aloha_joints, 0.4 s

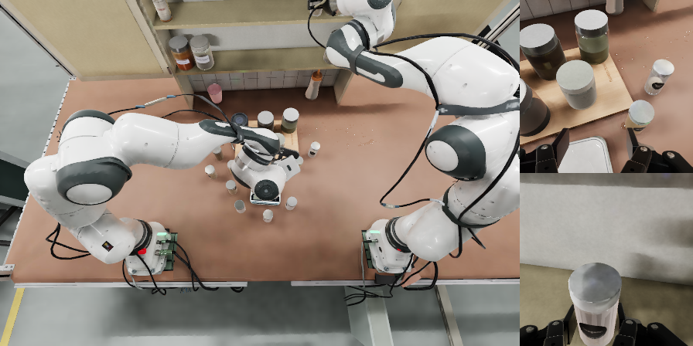R joints 38 16 -16 -90 -16 160 25, 760 -187 529, 82 19 -54, 23 -97 0, 43. L joints -38 22 -34 -119 78 139 -110, 305 -64 172, 61 -22 -76, -34 -94 0, 65. Camera -92 24 1048, 36 1 -93, -1 -100 -1
[-0.669, 0.382, -0.590, -2.085, 1.369, 2.425, -1.926, 0.76, 0.670, 0.278, -0.287, -1.573, -0.274, 2.799, 0.430, 0.50]

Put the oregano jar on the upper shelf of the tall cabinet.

[-0.957, 0.663, -0.473, -1.901, 1.780, 2.151, -2.321, 0.76, 0.670, 0.278, -0.287, -1.573, -0.278, 2.799, 0.431, 0.25]
